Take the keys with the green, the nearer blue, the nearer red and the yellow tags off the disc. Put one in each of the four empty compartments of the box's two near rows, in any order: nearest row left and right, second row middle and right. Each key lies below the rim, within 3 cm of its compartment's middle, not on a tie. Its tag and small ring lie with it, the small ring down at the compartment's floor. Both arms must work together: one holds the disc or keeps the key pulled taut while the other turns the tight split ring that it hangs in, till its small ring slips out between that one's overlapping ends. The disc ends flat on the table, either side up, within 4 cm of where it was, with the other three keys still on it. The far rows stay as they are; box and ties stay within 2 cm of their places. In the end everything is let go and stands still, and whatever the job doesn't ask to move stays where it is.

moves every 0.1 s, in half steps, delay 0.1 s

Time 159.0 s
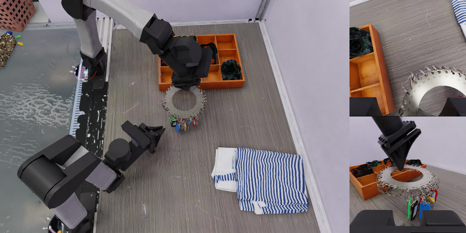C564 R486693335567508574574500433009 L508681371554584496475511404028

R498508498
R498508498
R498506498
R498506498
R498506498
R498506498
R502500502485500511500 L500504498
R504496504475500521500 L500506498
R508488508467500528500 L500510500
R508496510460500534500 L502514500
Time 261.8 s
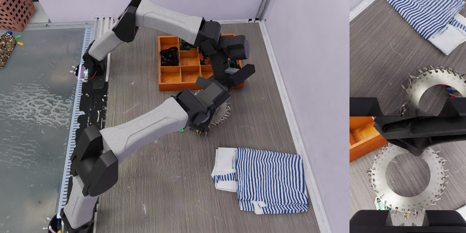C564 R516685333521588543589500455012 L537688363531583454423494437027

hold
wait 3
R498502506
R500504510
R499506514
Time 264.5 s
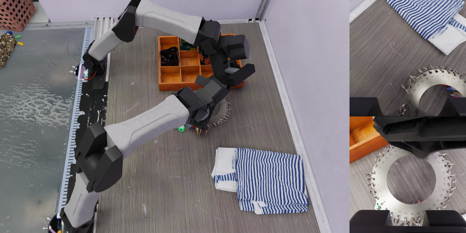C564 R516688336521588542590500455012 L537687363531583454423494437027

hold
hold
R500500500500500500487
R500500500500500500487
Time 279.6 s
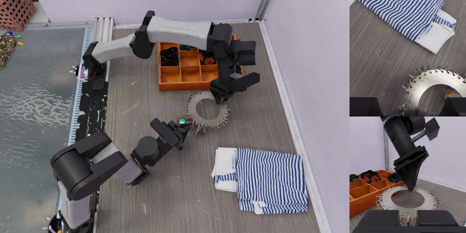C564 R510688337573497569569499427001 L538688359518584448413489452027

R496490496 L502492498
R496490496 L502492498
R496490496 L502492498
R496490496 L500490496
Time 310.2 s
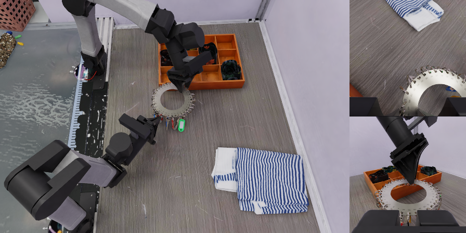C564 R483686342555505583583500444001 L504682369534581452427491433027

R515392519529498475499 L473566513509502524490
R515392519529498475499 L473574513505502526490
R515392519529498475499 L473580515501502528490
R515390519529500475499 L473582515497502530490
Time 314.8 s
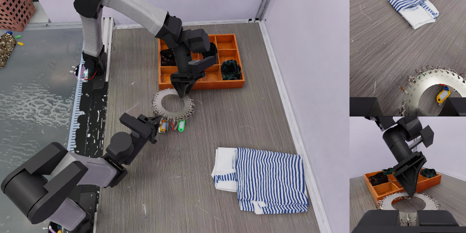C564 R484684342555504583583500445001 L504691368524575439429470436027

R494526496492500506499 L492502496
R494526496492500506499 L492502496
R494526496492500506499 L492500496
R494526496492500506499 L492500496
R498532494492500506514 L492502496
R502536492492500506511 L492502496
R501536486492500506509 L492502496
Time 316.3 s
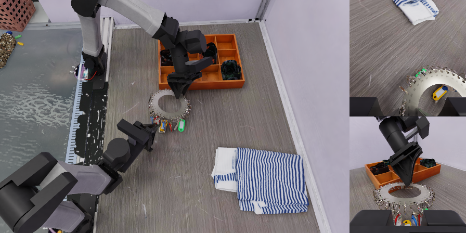C564 R480689336554512583584501445010 L501692368523575438433466434027

R454492500488490505500 L455468524517468489490
R462508496484494507500 L457476524518466491490
R466512498482494507500 L457486528520464495490
R468508503484494507500 L454492532520464495490
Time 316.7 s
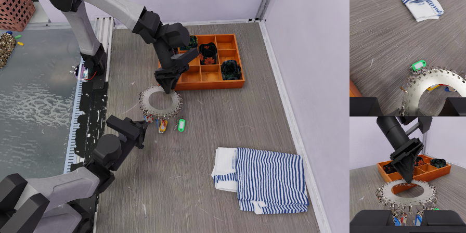C564 R471685337547517586588501452010 L490687371534578447443472423027

R472498507486494505500 L454494534520462495490
R486490509492498502500 L471496529516472495490
R491484514496498500500 L475496527516474495490
R493484514498498498500 L477498527516474497490
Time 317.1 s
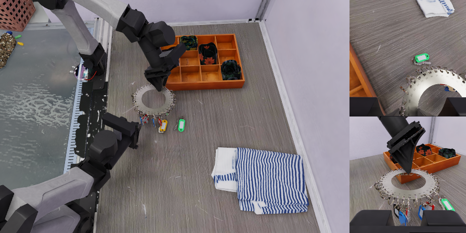C564 R465688337542527586590502455010 L484686373542580457454477414027

R493480516498498498500 L469502527516476497490
R497474518 L473500525514480497490
R501472518502498496500 L477500525514482497490
R501472518504498494500 L481502525514484499490
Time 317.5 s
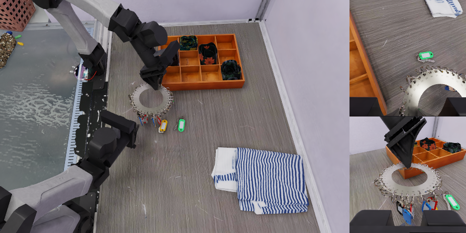C564 R463690337540532586590502457010 L480685374546581463462481410027

R501472520502498496500 L479504523514484499490
R499472522502498496500 L477504525514486499490
R499472522502498496500 L477504525514486499490
R503474520502498496500 L483502521512488497490
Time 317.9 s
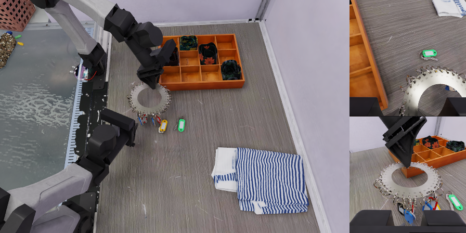C564 R461690338538534586591502459010 L477685375548581468467483407027

R505478518502498496500 L491502520510492496490
R507476516 L495502518510494496490
R507476516504498494500 L497502516510496498490
R507478514504498496500 L497500516510496498490
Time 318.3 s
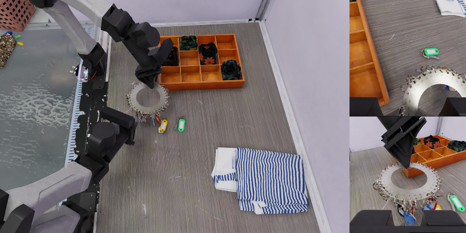C564 R461689339538536586591501459010 L476685376549582470469484406027

R507478514504498494500 L495500516510496498490
R507476516506500494500 L497500514510498496490
R505476516506500494500 L497500514508498496490
R507476514506500494500 L499498512508498496490
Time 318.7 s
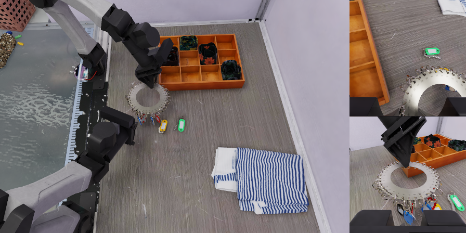C564 R461690339537536585591501460010 L476685376549582471470484406027

R507476516506500494500 L499500512508498496490
R507476516506500496500 L499500512508498496490
R507476516506500496500 L499498512508498496490
R507476516506498494500 L499500512508498496490
R507476516506498494500 L499500512508498496490
R507476516506500494500 L499500512508498496490
R507476516506500494500 L499500514508498496490
R507476514506500494500 L499498512508498496490
R507476516506500496500 L497498512508498496490
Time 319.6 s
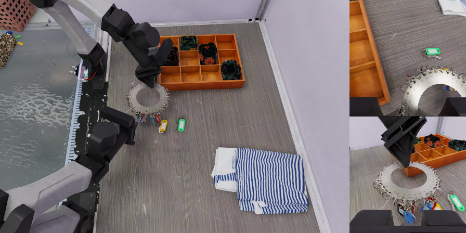C564 R461690339537537585591501460010 L476686377549582471470485406027

R507476516506500496500 L498498510506498496490
R507476516506500496500 L498498510506500498490
R507474516508500494500 L498500510506500498490
R507476516508500494500 L498500510506500498490
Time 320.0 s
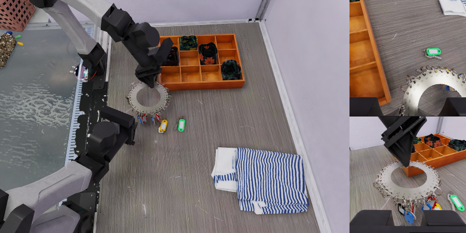C564 R461690339537537585591501460010 L476685377550582472470485406027

R505478514506500496500 L498500510506500498490
R505478512506500496500 L498500510506500498490
R505478514506500496500 L498500510506500498490
R505480512506498496500 L498500508506500498490
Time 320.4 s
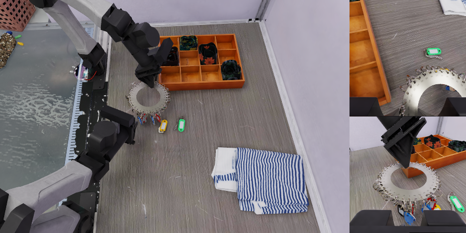C564 R461689339537536585591501460010 L476685377550582472471486405027

R503482512506498496500 L498498506
R504482510506500496500
R504482510506500496500
R506482510506500496500
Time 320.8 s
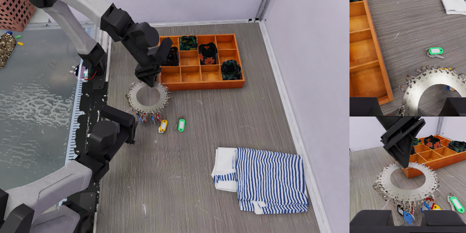C564 R461689340537536585591501460010 L476685378550583474471487405027

R506482510506500496500
R506482510506500496500
R506482510506500496500
R506482510506500496500
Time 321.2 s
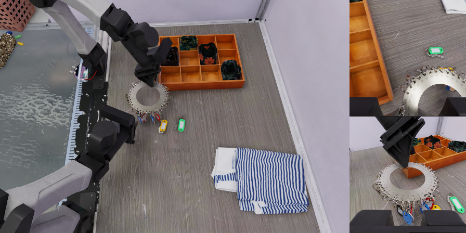C564 R461689340537536585591501460010 L476685378550583474471488405027

R506482510506500496500
R508478510492498502500
R510476508480498507500
R510480502465496512500
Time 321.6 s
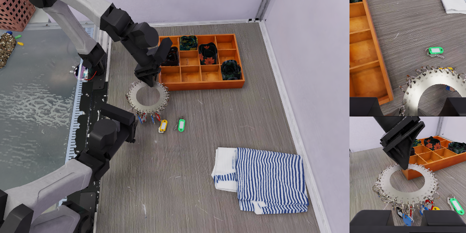C564 R462686341537537585592500460010 L476685378550583474470488405027

R502502490455496518500
R495526476445494523500
R494544466439496525500
R492544462437496527500
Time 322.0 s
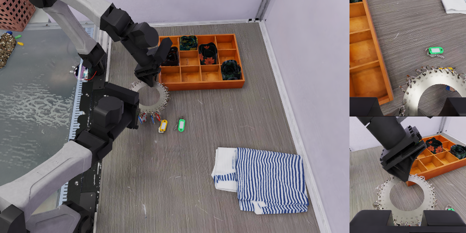C564 R465678346534549580592499462010 L476685378550583474470488405027

R492538462439496527500
R492532464441498525500
R490532465441498525500
R488532465441500523500
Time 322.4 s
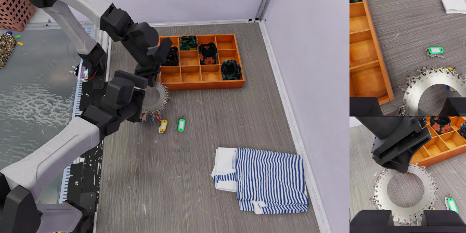C564 R466679346527568568593499463010 L476685378550583474470488405027

R488530467441500523500
R486526465441500523500
R488522465443500521500
R484518467443500521500
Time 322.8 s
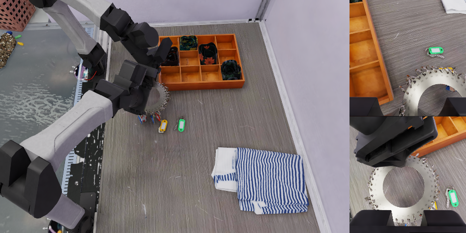C564 R467680347518586548593501463010 L476685378550583474470488405027

R484516465443498521500
R484514465455498516500
R482514461467500510500
R482512459478500507500
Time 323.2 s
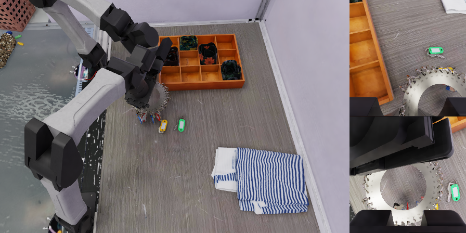C564 R467681347511595529593501463010 L476685378550583474470488405027

R487506471486500503500
R493504484492500502500
R497504488494500500500
R496504492
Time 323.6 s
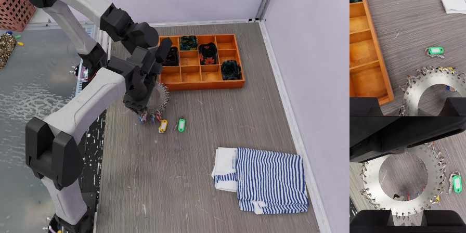C564 R466681344509597524593501463010 L476685378550583474470488405027

R496504492
R496504492
R496504492
R496504492
R496504492
R496504492
R496504494
R498504496
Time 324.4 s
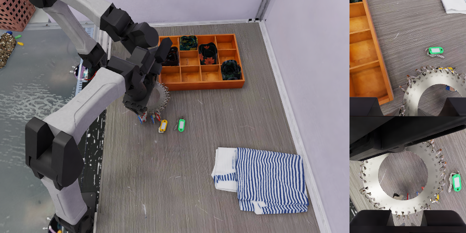C564 R466681343509597523593500463010 L476685378550583474470488405027

R498504496
R498504496
R498504496
R498502496
R498504496
R498502496
R498504496
R498502496
R498504498
R498504498
R500506498
R502510500
R502512500
R504516502
R504518502
R504522504
R506524504
R506524504
R504522502
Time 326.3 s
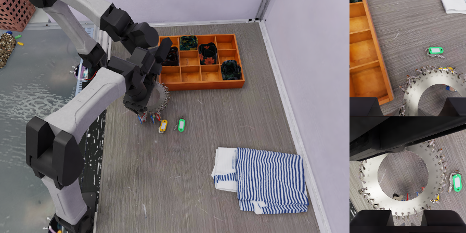C564 R466682344509597522593500463010 L476685378550583474470488405027

R504520502
R504518502
R504516502
R504516500
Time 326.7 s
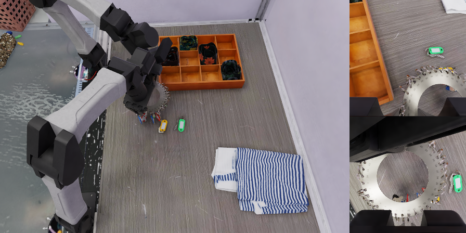C564 R466683344509597522593500463010 L476685378550583474470488405027

R502516500
R502516500
R502516500
R504514500
R504514500
R502514500
R502514500
R504514500
R504514500
R504514500
R502514500
R502514502
R502514500
R502512500
R502512500
R502512500
R502512500
R502512500
R502512500
R500510500
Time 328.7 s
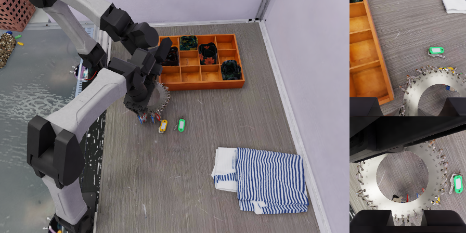C564 R466684344509597523593500463010 L476685378550583475471489405027

R500508500
R500506498
R500506498
R500500498
R500494498
R502490498
R502486498
R504486498
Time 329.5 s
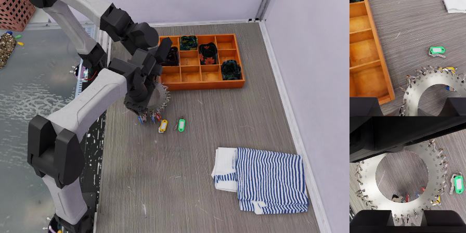C564 R466684344509597522593500463010 L475685378550583475471489405027

R504486498
R504490500
R504494500
R504498500
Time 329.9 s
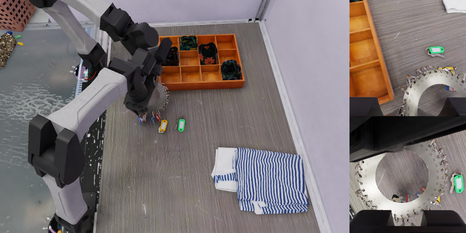C564 R466684344509597522593500464010 L475685378550583475471489405027

R502502500
R502504502
R502506502
R502506502
R502506502
R502504500
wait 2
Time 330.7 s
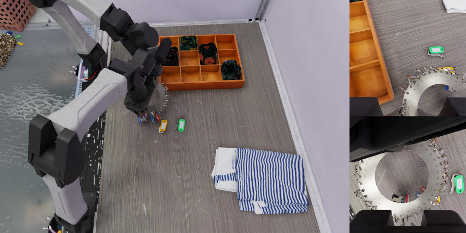C564 R466685344509597522593499464010 L475685378550583475470489405027

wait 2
R502490500
R502478498
R498468492
R497458488
R497462486516500495500
R495466488531500489500 L502502504
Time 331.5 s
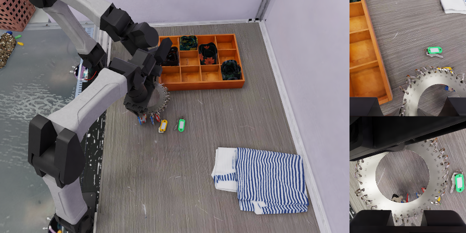C564 R466684343509597521593499464010 L475685378550582473470487406027

R495470488543500484500 L502502506
R502466502551500480500 L500504508
R509466520559500479500 L498504508
R513468529561500477500 L498504510
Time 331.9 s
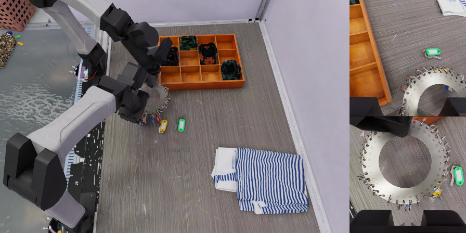C564 R463685337514593533593499464010 L476685377550582472469487406027

R513470531563500477500 L496506510
R511466531563500477500 L496506510
R512464535563500477500 L498506510
R516460537563500477500 L496506510
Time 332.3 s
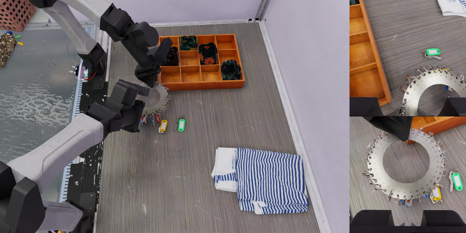C564 R462688336521584551593499464010 L476685377551582472469487406027

R516460539565500477500 L496506510
R516460537565500477500 L496506510
R514458535565500477500 L496506510
R516452537565500477500 L496506510
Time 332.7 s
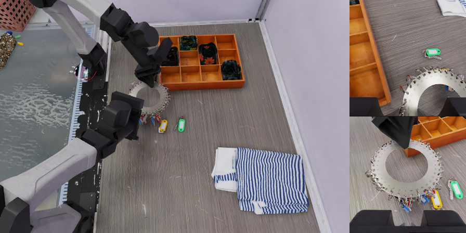C564 R462691336528565571593499464010 L476685377551582472469487406027

R516448537567500477500 L496506510
R514444537567500477500 L496506510
R512440533555500481500 L496506510
R512434533541498486500 L496506508
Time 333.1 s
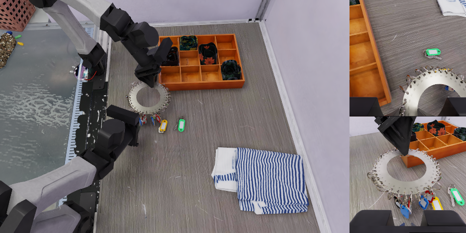C564 R463694337533545583593499463010 L476685377551582472469487406027

R515438529528498491500 L496506508
R509452520518500495500 L496504506
R505468512512500499500 L496504504
R504474510510500500500 L496504504
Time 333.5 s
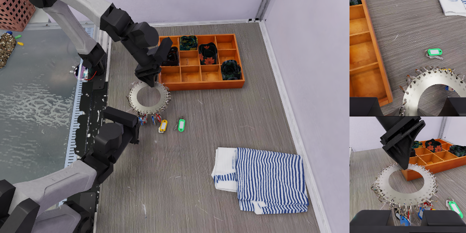C564 R464689340535533588593499463010 L476685378551582473470488405027

R502476510508500500500 L496504504
R502480508508500500500 L496504504
R502480508506500500500 L496504504
R502480508506500500500 L496504504
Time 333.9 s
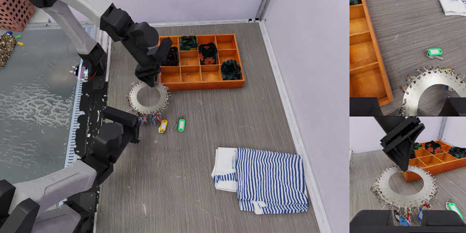C564 R464688340535532588593499463010 L476685378551582473470488405027

R500484506 L496504504
R500484506 L496504504
R500484506 L498502502
R500484506
